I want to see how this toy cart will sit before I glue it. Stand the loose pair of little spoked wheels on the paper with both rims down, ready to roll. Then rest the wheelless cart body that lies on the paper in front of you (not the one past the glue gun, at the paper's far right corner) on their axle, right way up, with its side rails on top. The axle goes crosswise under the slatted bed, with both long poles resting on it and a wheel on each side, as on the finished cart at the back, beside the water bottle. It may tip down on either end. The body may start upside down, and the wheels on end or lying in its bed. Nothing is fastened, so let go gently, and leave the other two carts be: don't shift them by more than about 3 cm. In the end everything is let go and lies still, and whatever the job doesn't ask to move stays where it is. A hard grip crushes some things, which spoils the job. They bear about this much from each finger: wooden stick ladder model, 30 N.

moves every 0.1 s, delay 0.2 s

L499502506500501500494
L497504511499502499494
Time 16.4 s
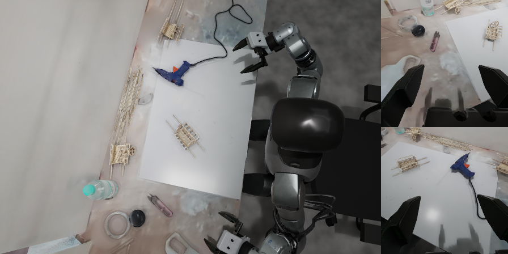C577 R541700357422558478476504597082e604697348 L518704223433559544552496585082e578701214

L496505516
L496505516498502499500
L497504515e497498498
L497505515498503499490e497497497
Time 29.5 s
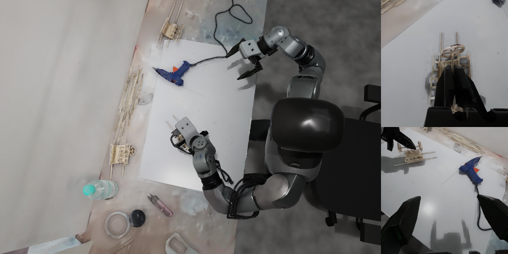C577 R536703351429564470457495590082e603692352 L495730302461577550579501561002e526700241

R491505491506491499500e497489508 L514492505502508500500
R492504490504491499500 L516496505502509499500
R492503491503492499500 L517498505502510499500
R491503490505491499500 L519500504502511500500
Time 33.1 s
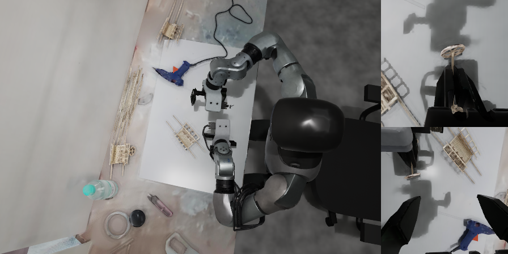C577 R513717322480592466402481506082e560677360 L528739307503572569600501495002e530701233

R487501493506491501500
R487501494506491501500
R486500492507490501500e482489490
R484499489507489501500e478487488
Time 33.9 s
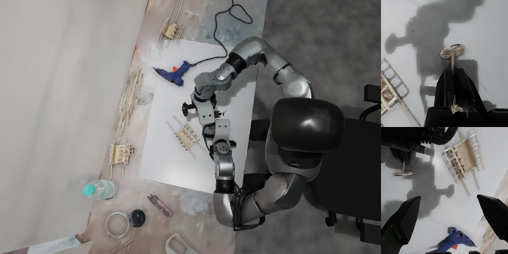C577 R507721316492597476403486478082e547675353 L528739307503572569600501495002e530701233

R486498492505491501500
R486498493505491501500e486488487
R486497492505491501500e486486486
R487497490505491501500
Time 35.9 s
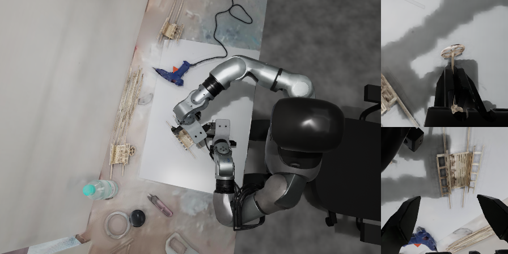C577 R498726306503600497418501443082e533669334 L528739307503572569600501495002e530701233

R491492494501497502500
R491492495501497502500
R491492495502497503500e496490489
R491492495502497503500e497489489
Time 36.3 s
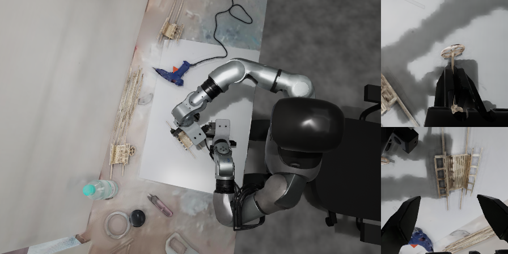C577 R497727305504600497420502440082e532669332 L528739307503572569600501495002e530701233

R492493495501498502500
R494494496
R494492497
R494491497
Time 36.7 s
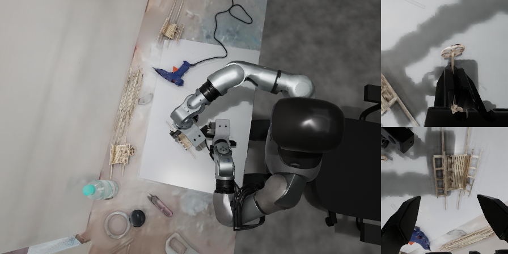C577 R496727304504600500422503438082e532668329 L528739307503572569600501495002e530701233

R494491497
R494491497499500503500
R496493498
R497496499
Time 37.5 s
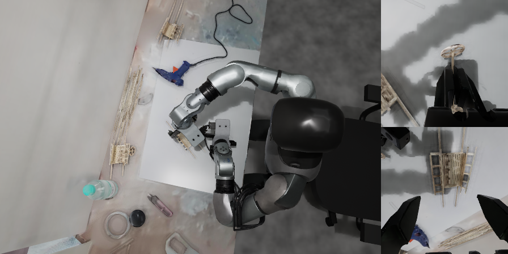C577 R495725304502600500422502438082e532667329 L528739307503572569600501495002e530701233

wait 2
L500502500
L500503500
L500503500
L500503500
L500502500499501500524
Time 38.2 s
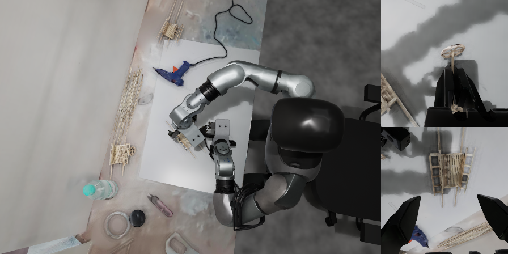C577 R495725304502600499422501437082e532667329 L528739307503572569600500496002e530701233

L500502500499501500524
L500501500499500501516
hold
hold
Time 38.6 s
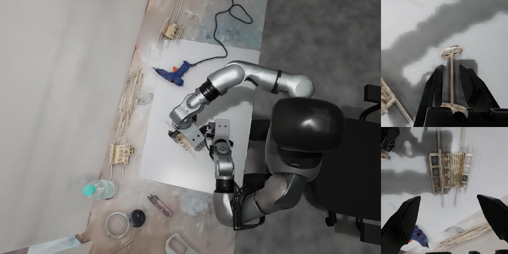C577 R495725304502600499422501437082e532667329 L529740307504572569600500495025e530701233

hold
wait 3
L500495497
L500490494
L499485491
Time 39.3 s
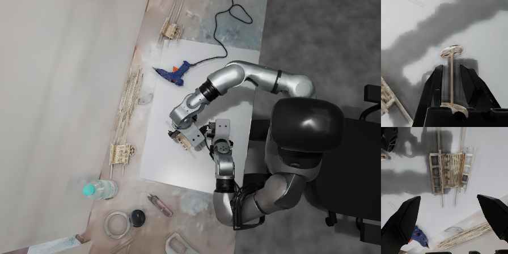C577 R495725304502600499422501437082e532666329 L528739307503573569600501495025e530701233

Re499494497 L500487493
R499504500e499497495 L500488492
R500510500 L500488490
R499514500500502499500 L500487488
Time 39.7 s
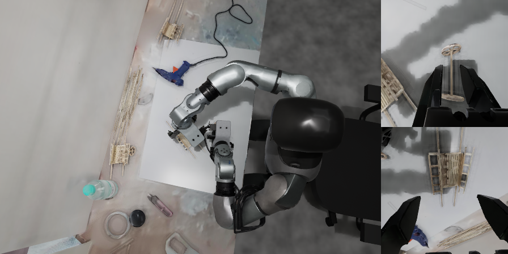C577 R494725304501600499422501437082e531666328 L528735305503573569600502495025e529699230

R498514500 L501486488
R497514501 L501486488
R498511502 L500490491
R498510502 L501492490
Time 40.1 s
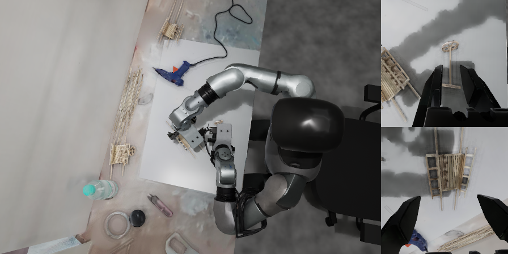C577 R494729303502600498421501438082e531668327 L528731300502573569600502495025e530696227

R499510503 L501493488
R499512502501501500500 L501493484
R499512503 L502492485
R499512502 L502492485
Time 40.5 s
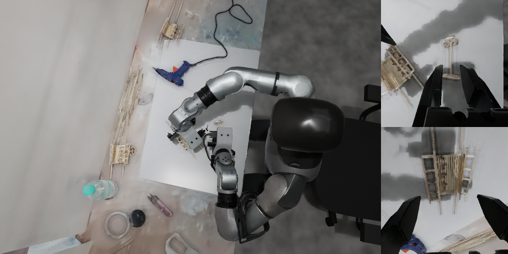C577 R494732303502600498421501439082e531670325 L528729296501573568600503495025e531693223

R499512503 L502492486
R499511503 L502493488
R499509503 L501493487
R499507503 L502494486
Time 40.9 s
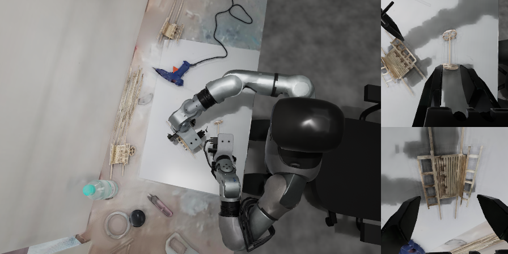C577 R493736302503600498420501440082e531673324 L528726291501573568600503495025e534688217

R500507503 L501494484
R500507503 L501493486
R501506502 L499494487
R501506502 L499494489
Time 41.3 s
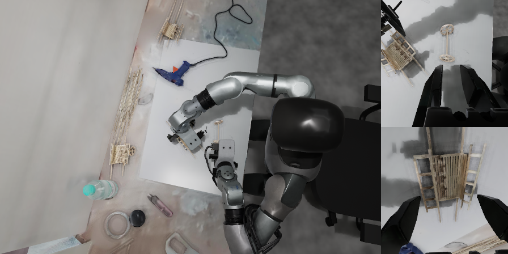C577 R493738303502600498420500440082e531674323 L529725285503573568600501495025e537683212

R501505503 L499495489
R501506503 L499496490
R500505503 L499497491
R500504502 L498497492
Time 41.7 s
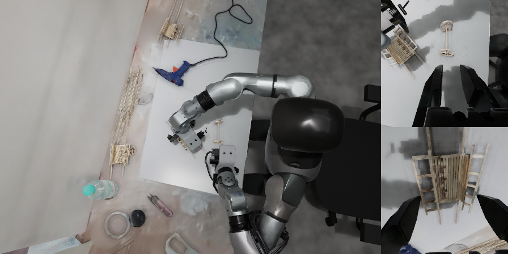C577 R493739303502600498420500440082e531675323 L529723281503573569600501495025e541678209

R500503502 L498497492
R501503503 L498497492
R501503503 L498498493
R501503503 L498499493
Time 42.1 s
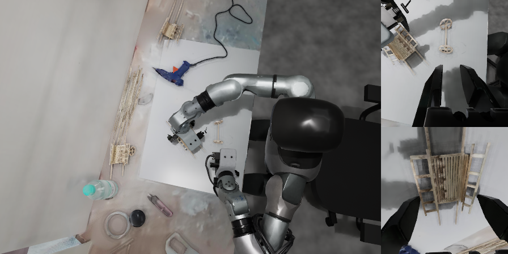C577 R493739302502600498420500440082e531675322 L530722279503572569600501495025e544674207

R501502502 L498499493
L497500493
L497500494
L497500494
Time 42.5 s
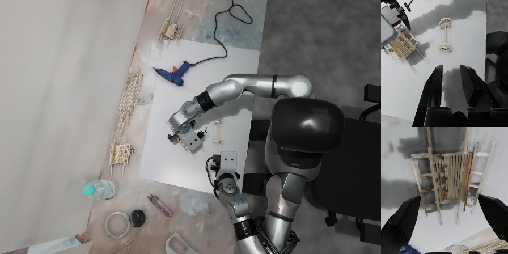C577 R493740303502600499421501439082e531675322 L530721277503572569600501494025e546671207

L497500493
L498500493
L498500494
L498500494
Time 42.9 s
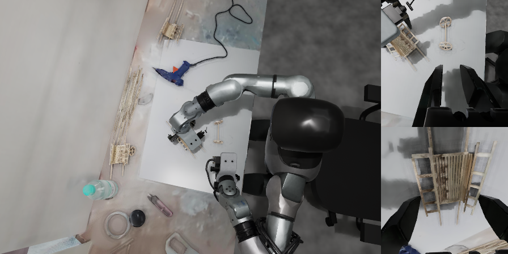C577 R493740303502600499421501439082e531675322 L530721276503572569600501494025e546668206

L498500494
L498501493
L498501493
L498501494
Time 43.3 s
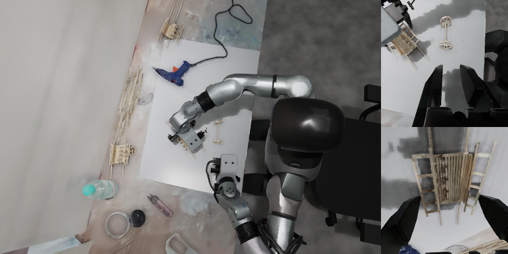C577 R493740303502600499421501439082e531675322 L530720275503572570600502494025e547665207

R500500500500500500494 L498502495
R500500500500500500494 L499502496
R500500500500500500488 L499503495
R500500500500500500488 L499503496
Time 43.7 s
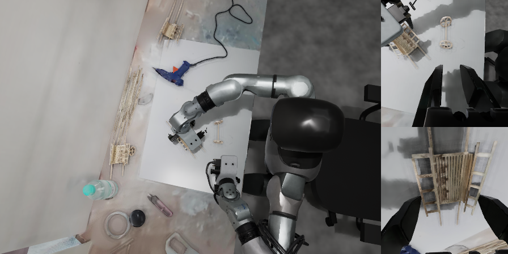C577 R493740303502600499421501439077e531675322 L529720274502571570600502494025e548663207

R500500500500500500488 L499503496
R500500500500500500488 L498502497
R500500500500500500494 L499502498
R500500500500500500494
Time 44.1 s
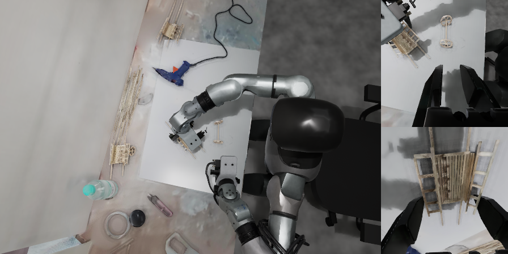C577 R493740303502600499421501439070e531675322 L529720274502572570600502495025e548663207

R500500500500500500494
R500500500500500500504
hold
hold
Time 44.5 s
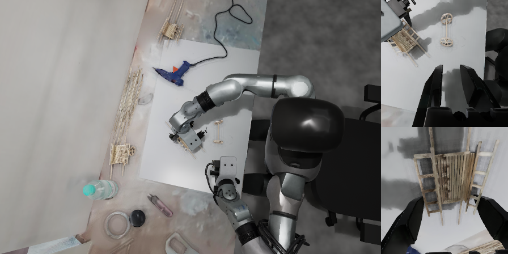C577 R493740303502600499421501439070e531674323 L529720273502572569600501495025e548663207

R500490500
R500480500
R501471498500499500500
R503468494498497499500
R507474492498493498500
R510481491497489497500
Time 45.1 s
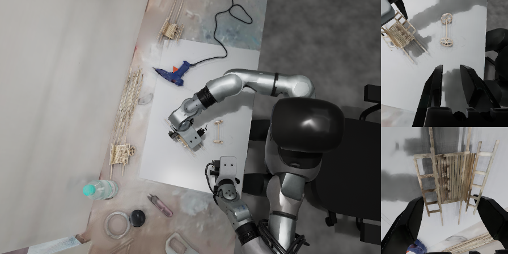C577 R493732304502600501421502438070e531671325 L529720273502572569600501495025e548663207

R513491489497484497500
R514496489497482497500
R511498491497485498500
R509498493498486498500
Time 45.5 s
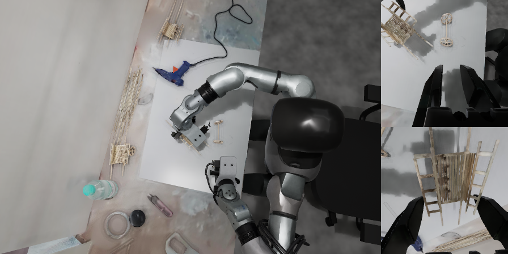C577 R496728303505600499429503429070e531667327 L529720273502572569600501495025e548663207

R508498494498487498500
R509499493498486498500
R505499495499491499500
R505500495499492499500
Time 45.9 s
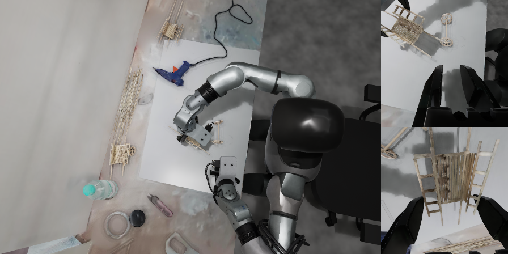C577 R500728301508600498442503419070e531667328 L529720273502572569600501495025e548663207

R506500495499491499500
R507500495498490499500
R508501495498490498500
R506500495498492499500
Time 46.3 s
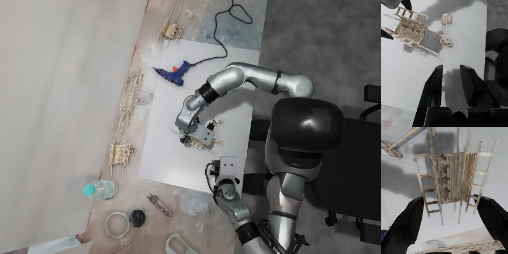C577 R502729300510599499452504412070e531667328 L529720273502572569600501495025e548663207

R505500496499493499500
R505500496499494499500
R505500496499493499500
R505500496499493499500
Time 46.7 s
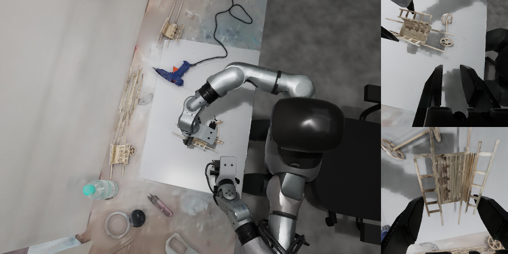C577 R504729299511599499459503409070e531667328 L529720273502572569600501495025e548663207

R505500495498493499500
R505500495498494499500
R505500495498494498500
R505500496499494498500
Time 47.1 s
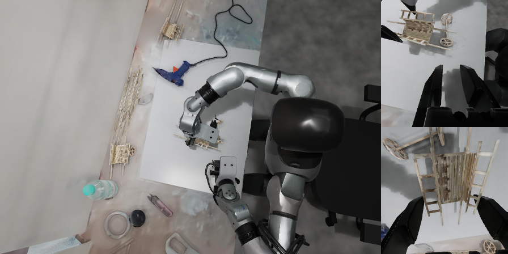C577 R505729299512599499466503406070e531667328 L529720273502572569600501495025e548663207

R505500496499494499500e499497496
R504500497499494499500e499496497
R505500496499494499500
R505500494498495498500
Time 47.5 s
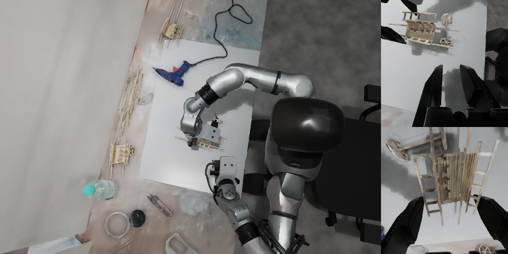C577 R506730299513599500472504404070e531667327 L529720273502572569600501495025e548663207

R503498495498497499500
R501497495498498500500
R500497497
R500497497
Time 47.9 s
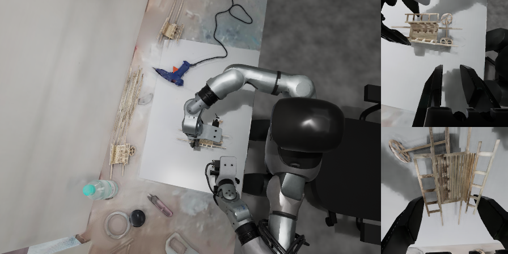C577 R508730298515599500476503403070e531667326 L529720273502572569600501495025e548663207

R499498497
R499498497
R499498498
R499498498
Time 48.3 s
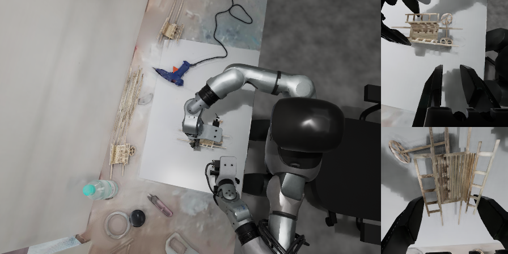C577 R508730298515599499477503403070e531667326 L529720273502572569600501495025e548663207

hold
hold
R505498502500498499500
R510497506500496498500
R515497508500494498500
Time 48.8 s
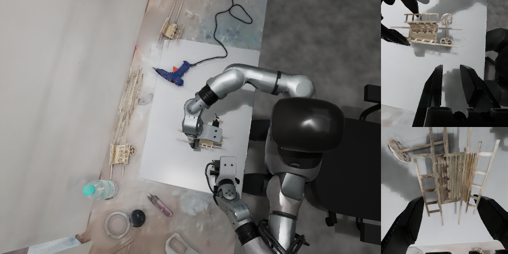C577 R508730298514599499477502403070e531666327 L529720273502572569600501495025e548663207

R516498509500493498500
R511500507501495498500
R510501507501495498500
R510501507501495499500
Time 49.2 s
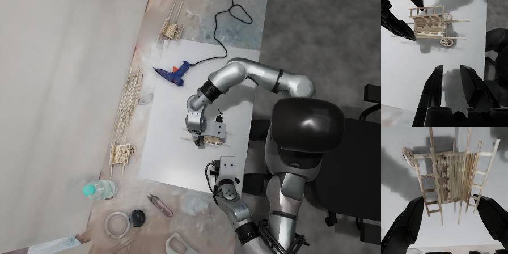C577 R512728300517599499483502402070e532664331 L529720273502572569600501495025e548663207

R512502508501495499500
R511502508502495499500
R510502507501496499500
R508502506501496499500
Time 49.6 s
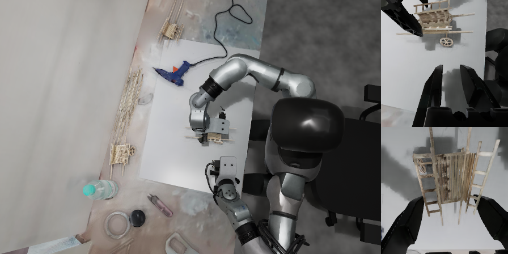C577 R515728302518598500487502401070e533663333 L529720273502572569600501495025e548663207

R506504505501497499500
R505506504
R505507504
R505508504501498499500
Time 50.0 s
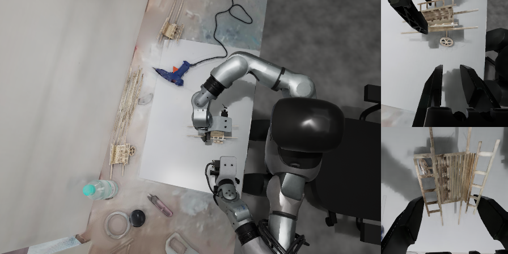C577 R517728304519598501490503400070e533663334 L529720273502572569600501495025e548663207

R504508504
R504507504
R503507503
R503507502
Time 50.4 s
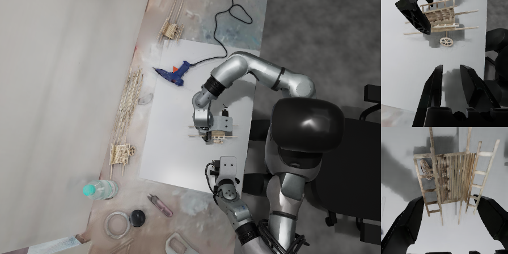C577 R518730304519598502492503400070e533664335 L529720273502572569600501495025e548663207

R502507502
R502507502
R502508502
R502508502
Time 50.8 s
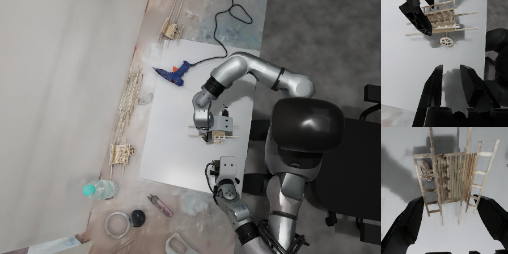C577 R518731304519598501492503400070e533664335 L529720273502572569600501495025e548663207

R501507502
R501507502
R502507502
R502508502
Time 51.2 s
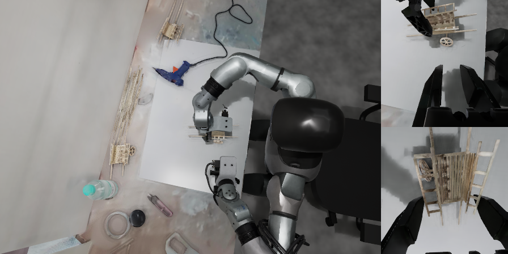C577 R518733304519598501492503400070e533665334 L529720273502572569600501495025e548663207

R502507502
R502505501
R502504502
R502503502
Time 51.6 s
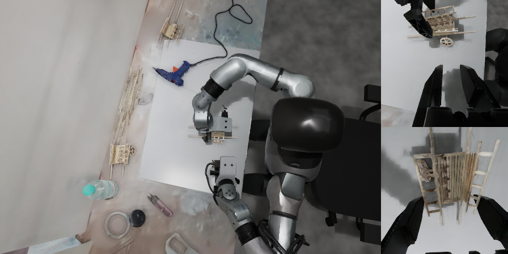C577 R518734304519598501492503400070e533666334 L529720273502572569600501495025e548663207

R502503502
R503503502
R502503501
R502502501
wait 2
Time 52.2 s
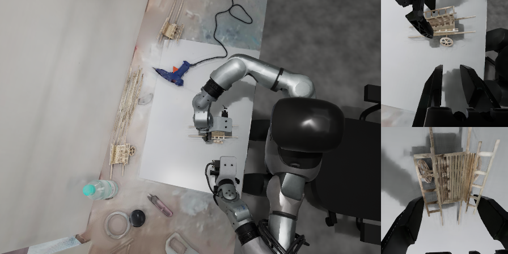C577 R518735305519598502492504400070e533667334 L529720273502572569600501495025e548663207

hold
R499500500
R499501500
hold
R499502500
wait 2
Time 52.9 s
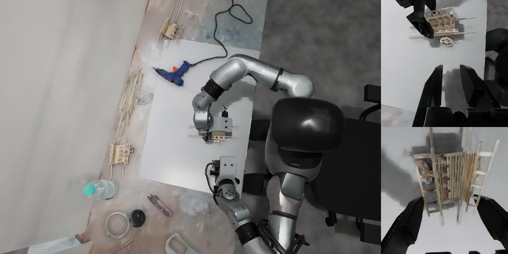C577 R518735305520598502492504400070e533667334 L529720273502572569600501495025e548663207

R500500500500500500514
R500500500500500500513
R500500499500500500509
hold
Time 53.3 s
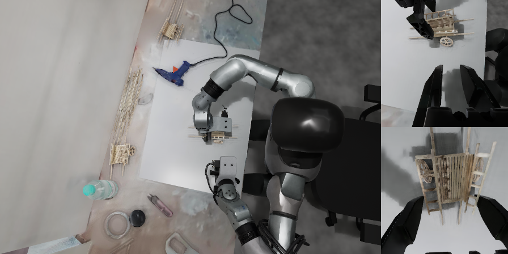C577 R518735305520598502492504400077e533667334 L529720273502572569600501495025e548663207

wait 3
R499494500
R499488500
R499478499
R500471498
R500464497
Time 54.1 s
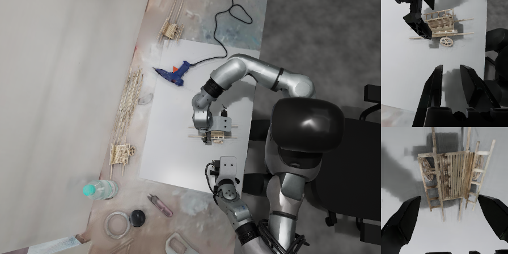C577 R517732306519598503492505400081e533665334 L529720273502572569600501495025e548663207

R500460496
R500461496
R500464496
R501478497
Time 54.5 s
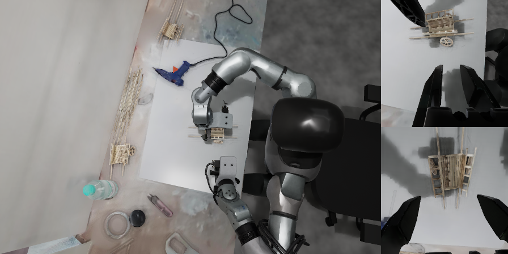C577 R516720306518598504492505400081e534659335 L529720273502572569600501495025e548663207

R501489496
R500496497
R500496498
R499497498
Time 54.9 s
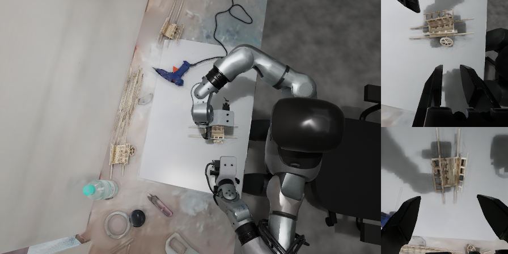C577 R517715305520598503492505400081e535655335 L529720273502572569600501495025e548663207

R499497498
R500497498
R500498498
hold
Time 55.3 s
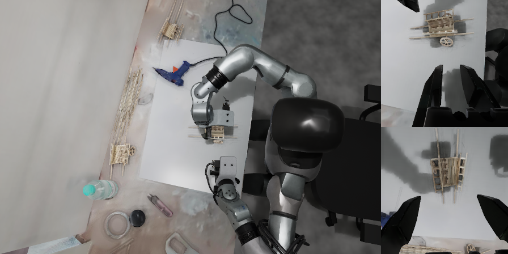C577 R517715305520598502492504400081e535655335 L529720273502572569600501495025e548663207

hold
hold
hold
hold
